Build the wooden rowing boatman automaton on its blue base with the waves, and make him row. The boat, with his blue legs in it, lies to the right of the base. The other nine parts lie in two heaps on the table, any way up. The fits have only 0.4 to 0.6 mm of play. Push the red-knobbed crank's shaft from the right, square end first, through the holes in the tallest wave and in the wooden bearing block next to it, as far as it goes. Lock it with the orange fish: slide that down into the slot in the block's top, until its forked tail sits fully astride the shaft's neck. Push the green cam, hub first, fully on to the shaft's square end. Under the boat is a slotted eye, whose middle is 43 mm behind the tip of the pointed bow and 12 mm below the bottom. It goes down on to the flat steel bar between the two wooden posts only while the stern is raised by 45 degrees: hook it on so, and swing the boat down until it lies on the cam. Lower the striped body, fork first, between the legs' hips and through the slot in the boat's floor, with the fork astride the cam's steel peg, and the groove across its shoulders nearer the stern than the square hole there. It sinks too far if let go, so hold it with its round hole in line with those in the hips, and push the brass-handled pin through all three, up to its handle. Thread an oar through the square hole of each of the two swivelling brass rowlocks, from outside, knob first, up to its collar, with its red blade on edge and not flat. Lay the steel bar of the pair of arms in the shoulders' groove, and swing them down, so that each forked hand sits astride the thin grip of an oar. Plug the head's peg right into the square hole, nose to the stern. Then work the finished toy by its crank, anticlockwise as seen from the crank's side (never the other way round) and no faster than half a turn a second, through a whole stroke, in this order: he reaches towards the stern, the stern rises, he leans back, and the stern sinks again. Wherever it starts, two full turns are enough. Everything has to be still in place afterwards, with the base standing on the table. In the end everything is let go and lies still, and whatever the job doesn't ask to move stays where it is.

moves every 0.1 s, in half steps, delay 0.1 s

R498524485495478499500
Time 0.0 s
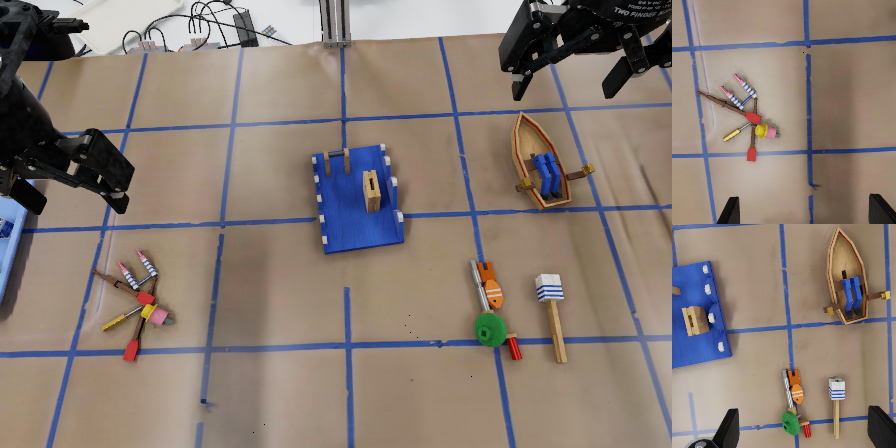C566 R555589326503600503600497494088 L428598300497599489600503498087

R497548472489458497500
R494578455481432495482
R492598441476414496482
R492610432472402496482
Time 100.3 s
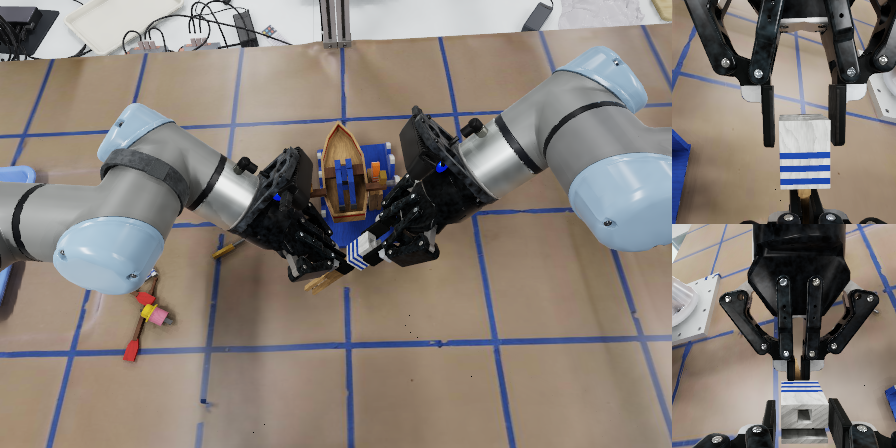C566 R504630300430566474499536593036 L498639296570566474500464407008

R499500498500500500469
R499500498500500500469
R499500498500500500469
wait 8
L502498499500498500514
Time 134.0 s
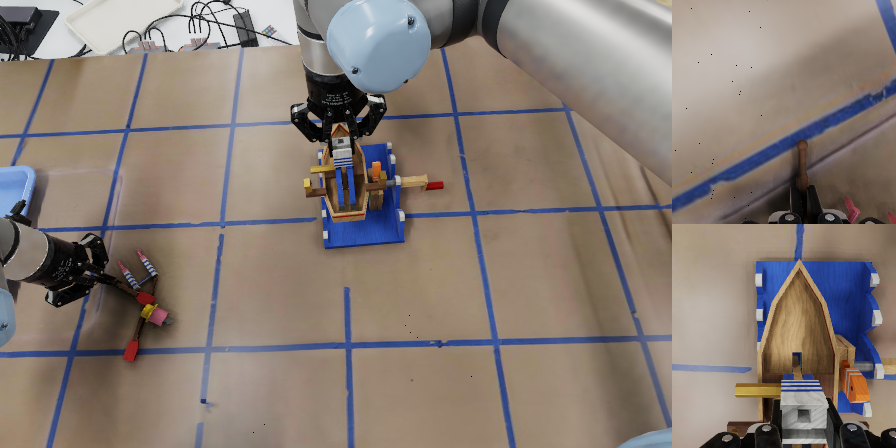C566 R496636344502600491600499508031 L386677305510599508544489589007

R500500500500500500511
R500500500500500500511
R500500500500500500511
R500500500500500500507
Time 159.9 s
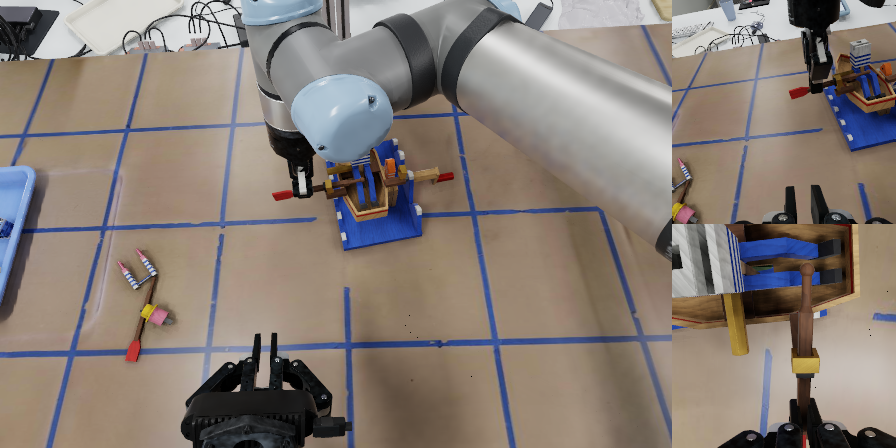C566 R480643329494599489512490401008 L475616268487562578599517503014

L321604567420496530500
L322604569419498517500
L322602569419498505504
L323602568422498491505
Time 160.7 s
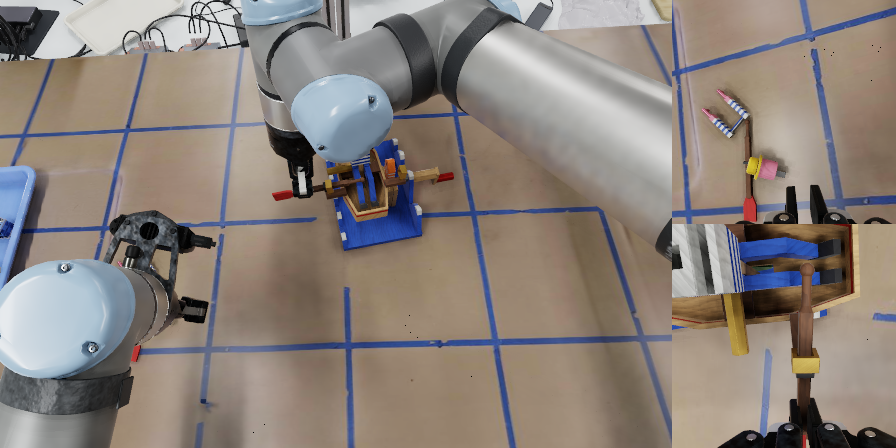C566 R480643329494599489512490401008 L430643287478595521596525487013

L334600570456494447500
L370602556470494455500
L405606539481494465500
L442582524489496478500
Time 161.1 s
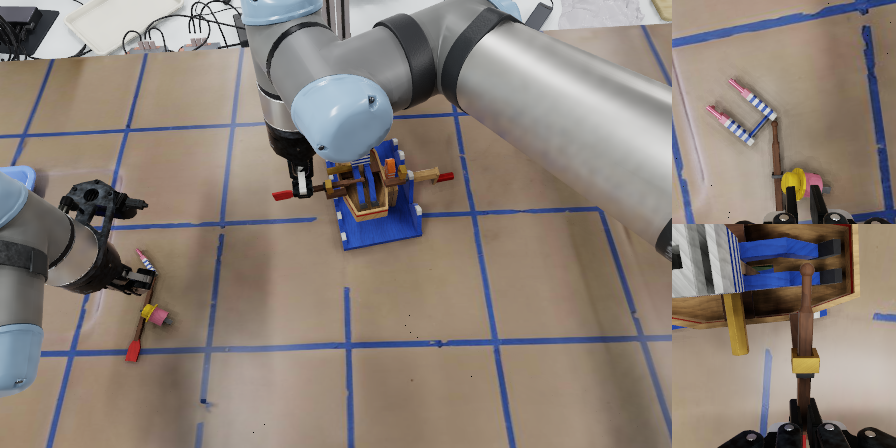C566 R480643329494599489512490401008 L411655295496600502599504486013

L466556514495498489500
L484532505499500494500
L492518502
L497510499
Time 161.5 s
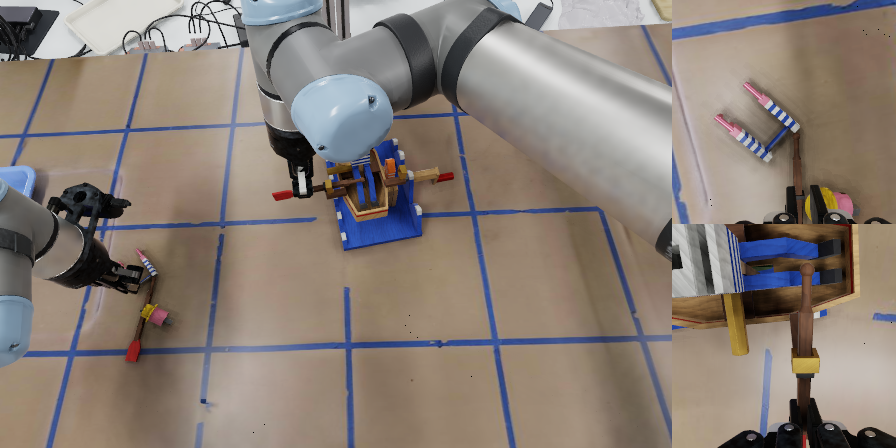C566 R480643329494599489512490401008 L406663297503600499599497487013

L498506501
L500502500
hold
hold
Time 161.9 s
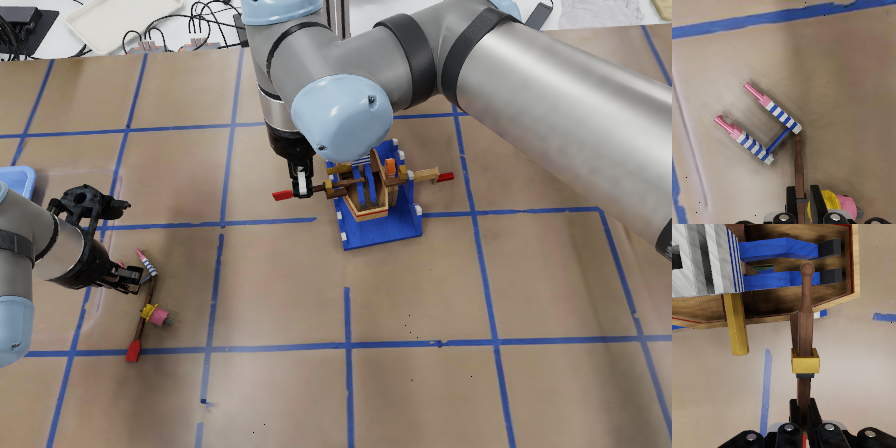C566 R480643329494599489512490401008 L405664297504600499599496487013

hold
L501506497502498499500
L500514496506496499500
L500528496508496498500
L500538496510494497500
L501548497508496498500
L502556499505498497500
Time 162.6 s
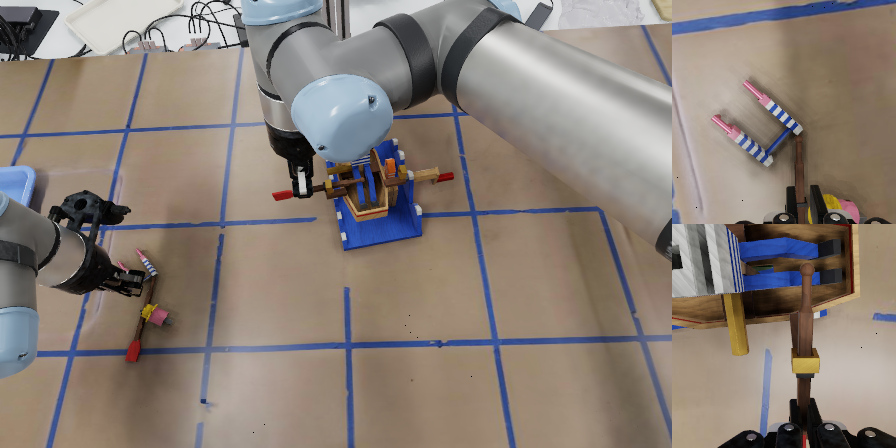C566 R480643329494599489512490401008 L406667296505600502599495488013

L502554499
L503552501
L503542501
L503536501
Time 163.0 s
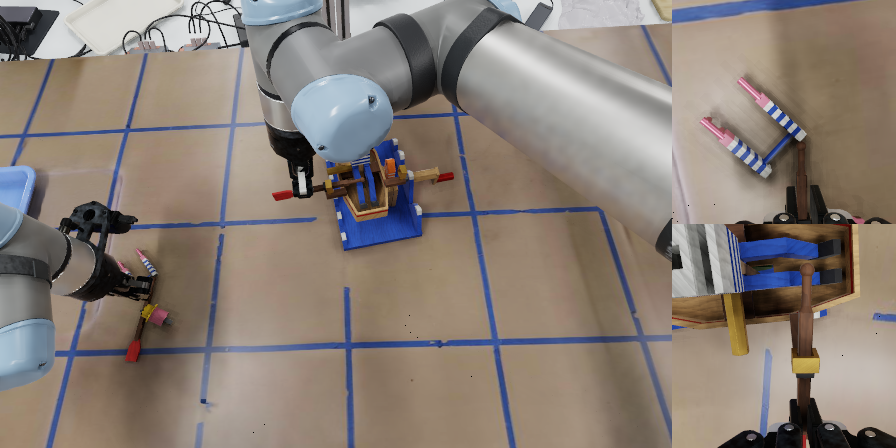C566 R480643329494599489512490401008 L406673296506600503599495489013

L501524502
L501516502
L500508500500500500487
L500504500500500500487
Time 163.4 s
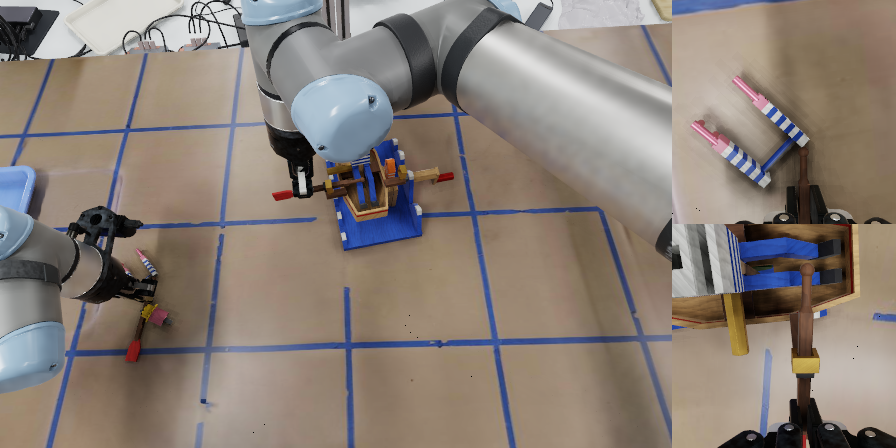C566 R480643329494599489512490401008 L406676296506600504599494488013

L502502499500500500487
hold
L500500500500500500493
L500500500500500500493
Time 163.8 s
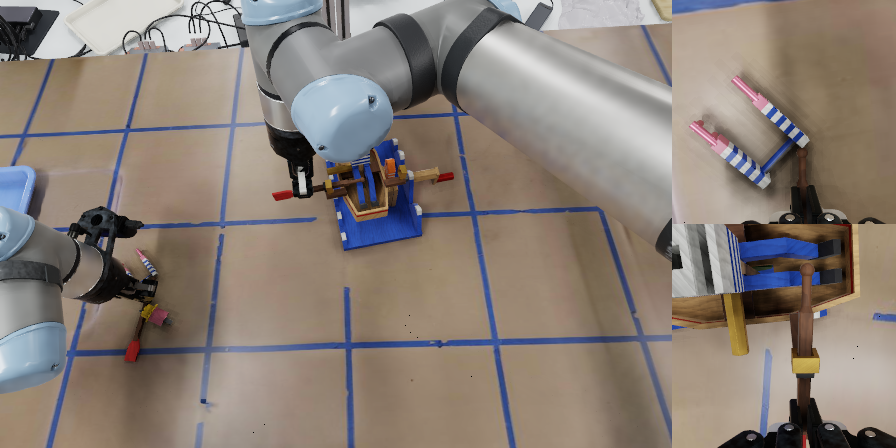C566 R480643329494599489512490401008 L406677296506600504599494488007

L500500500500500500493
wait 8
R501500502500500500514
R501500502500500500511
R501500502500500500511
R500500500500500500511
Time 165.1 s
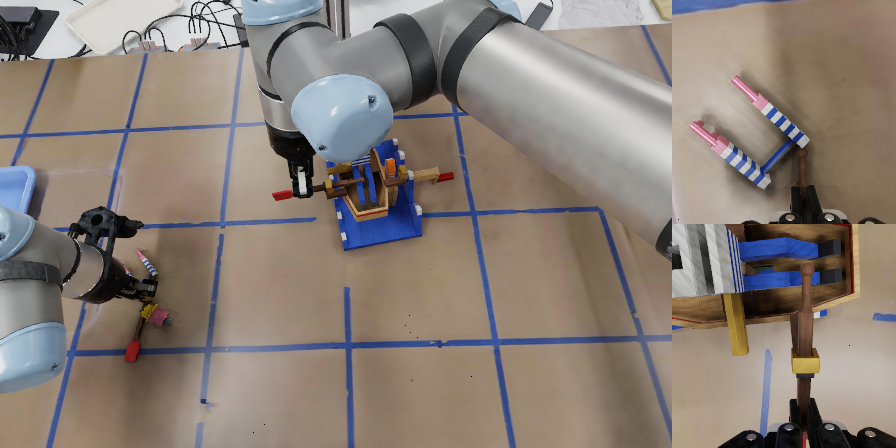C566 R481643329494599489511490401013 L406677297506600504599494488007

hold
hold
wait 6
R502472503 L500472500
R506444506 L500444500
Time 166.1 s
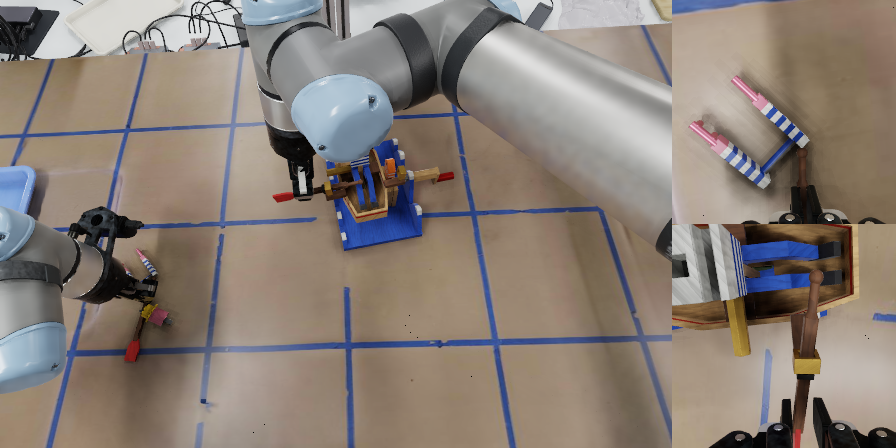C566 R481643329494599489512490401019 L406677296506600503599494488007

R516436492496476509500 L521406511503492498493
R527436479493452519500 L540378523508486493493
R538450463491428531500 L583384541513468483493
R545464451489412540500 L623396556519454474493
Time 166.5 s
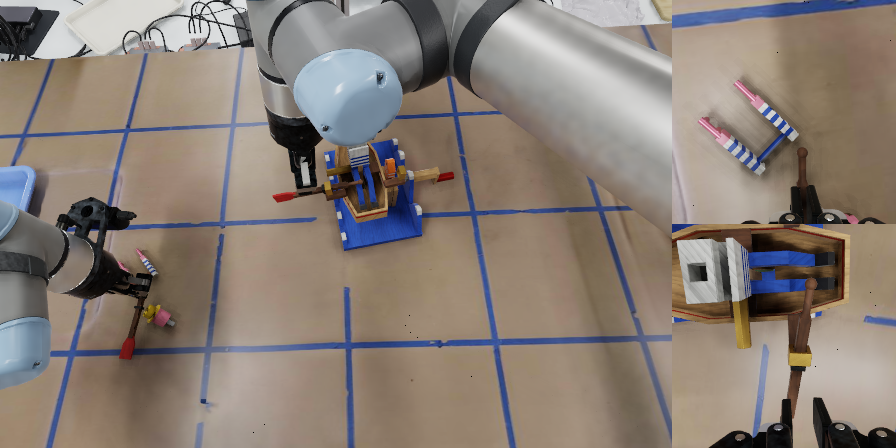C566 R482636329492599487520489403019 L408668297507600504599493491007

R549476442493404546500 L655414563522444463493
R551482438497400553500 L678428565521440457493
R553484437502400557500 L691436557517438450493
R554486435507400561500 L699442550513440445493
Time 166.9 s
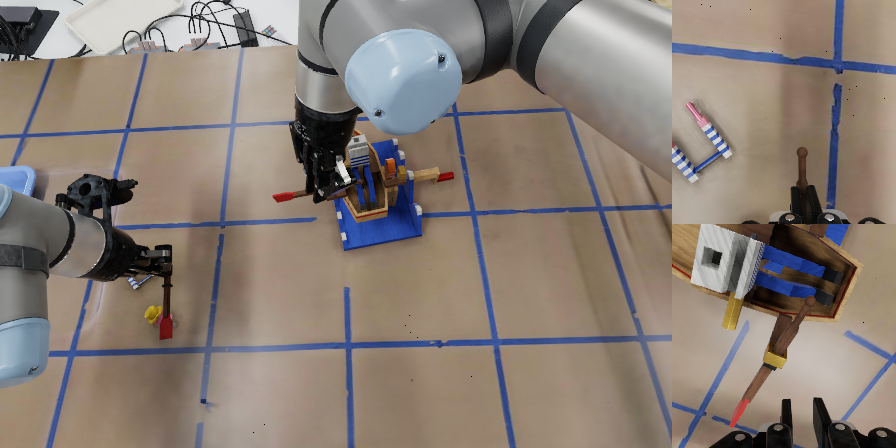C566 R487633322481596478557493418019 L425657304518597515597480511007

R554486435513402564500 L704444535506442440493
R554486435517404567500 L707446524501446436493
R554486435525406569500 L710450506493450434493
R554486435529410571500 L710450494487452433493
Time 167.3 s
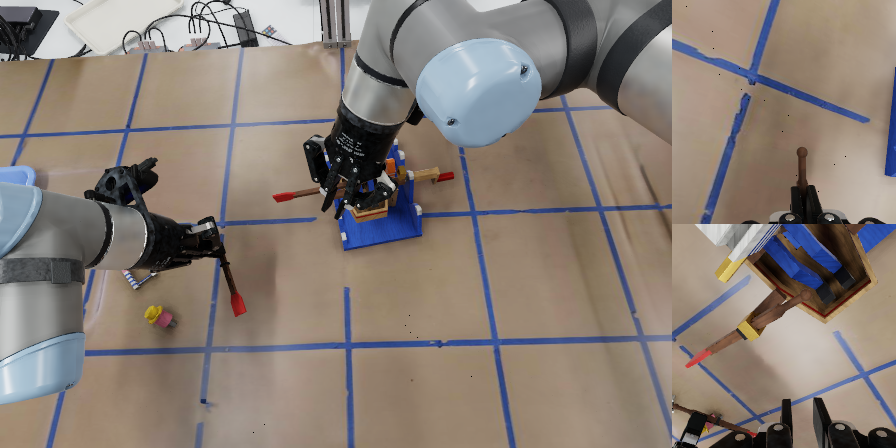C566 R493631314467590471584515449019 L449651309536590525584457533007

R552486436536414571500 L703454480481458434493
R553486437542416573500 L694456469478462436493
R553488437547422574500 L669464463476470442493
R551488438553424575500 L647472460476476449493
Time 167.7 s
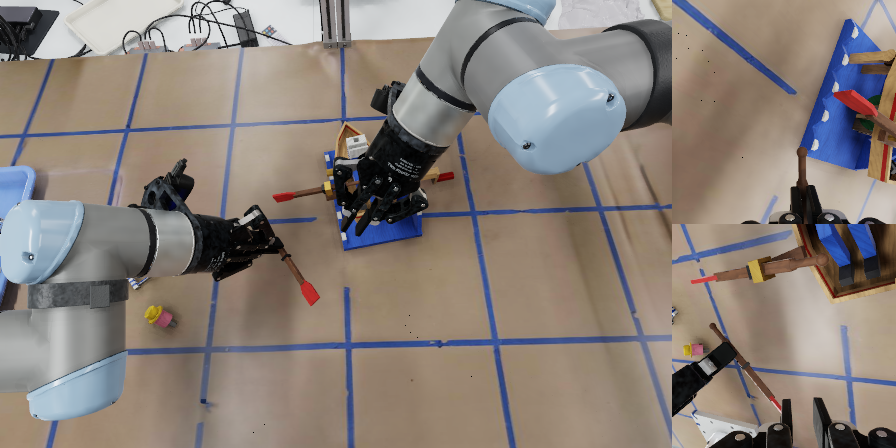C566 R500629306452582468588546486019 L473645308554579528562440550007

R532504441547440562500 L602482468483484464493
R511520444540452551500 L566488478488490477493
R501522460529470532500 L537494487494496487493
R496518474519482519500 L517496494497498495493
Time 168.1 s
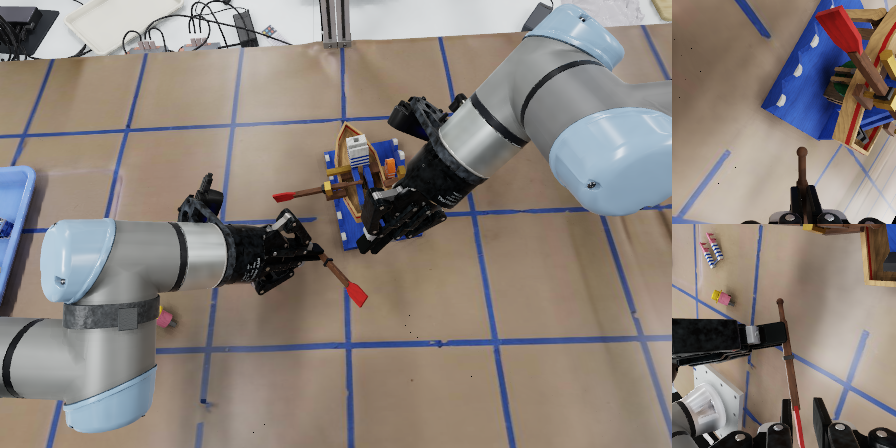C566 R504629300441574468573566516019 L487643304564572527548435559007

R496512486511492510500 L508498498
R499506494506496506500 L504498500
R501504497
hold
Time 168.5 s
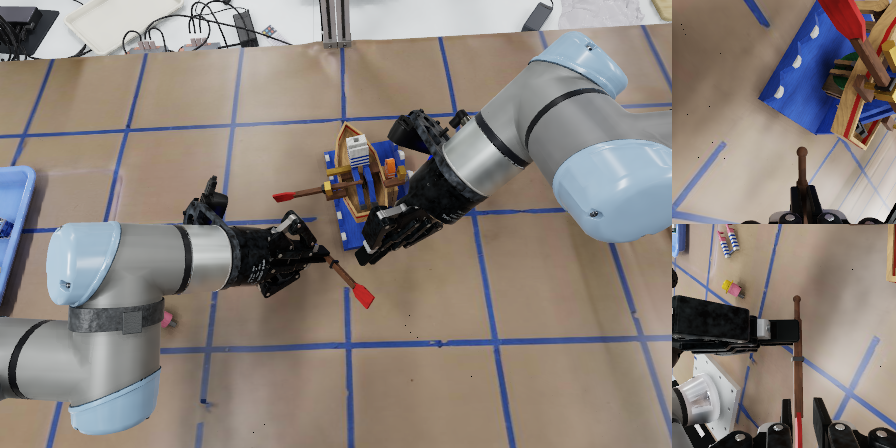C566 R503631297437571469566570527019 L489643303566571527546435561007

hold
hold
hold
hold
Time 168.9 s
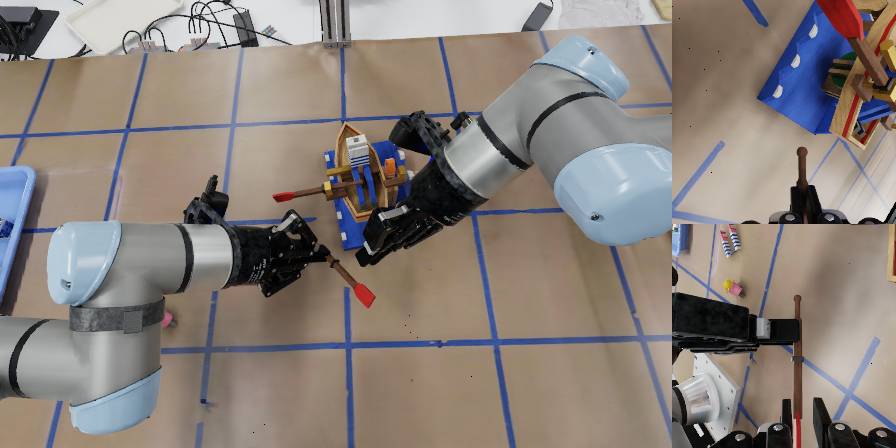C566 R503631296436571469565571527019 L489642303565571527546435560007

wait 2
R487512494497502499500
R475526490
R465536484
R458544481497502499500
R460544480
R464540482
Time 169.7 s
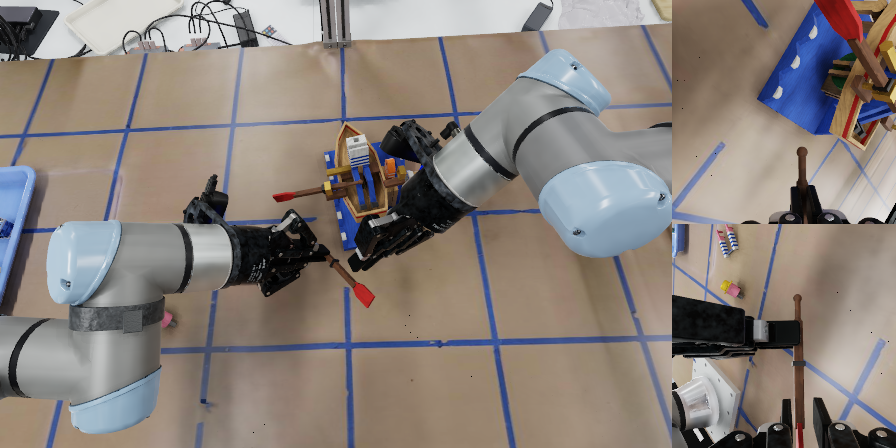C566 R500634295436571469566570526019 L489642303565571527546435560007

R470534485
R476528487
R483518492
R489512493
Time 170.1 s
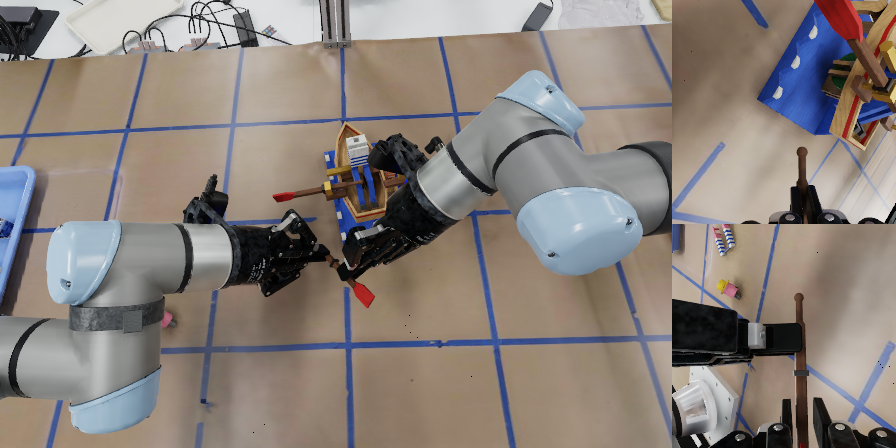C566 R496638293436571469566570526019 L489642303565571527546435560007

R492508495498500501481
R496506498498500501481
R496504498500500500481
R499504498
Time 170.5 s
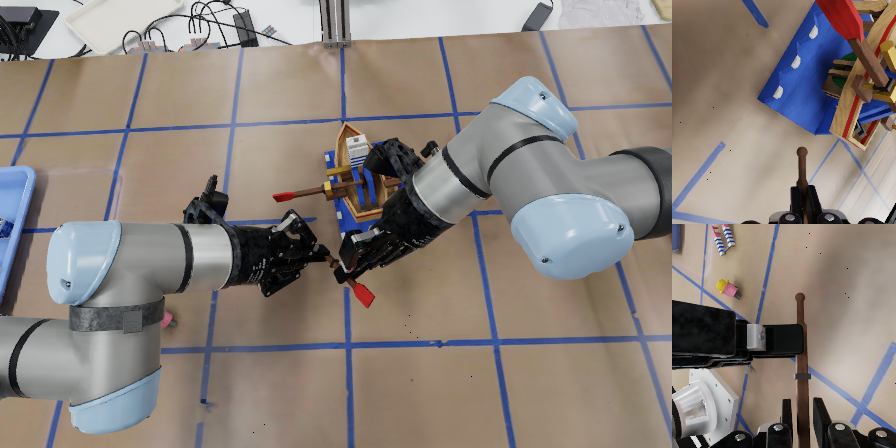C566 R495639293436571469566571525014 L489642303565571527546435560007

R499502498500500500492
R499502498500500500492
R499502498500500500492
hold
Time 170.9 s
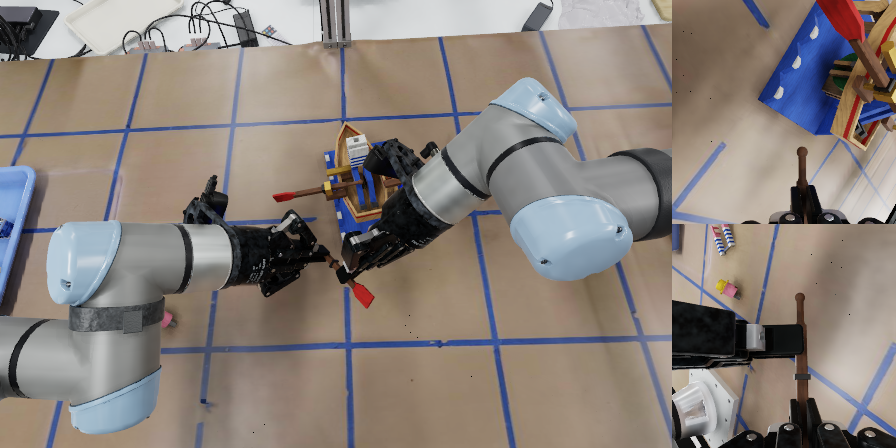C566 R495639293436571470566571525008 L489643303565571527546435561007

hold
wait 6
L502498499502500499514
L502498499502500499511
L502498499502500499511
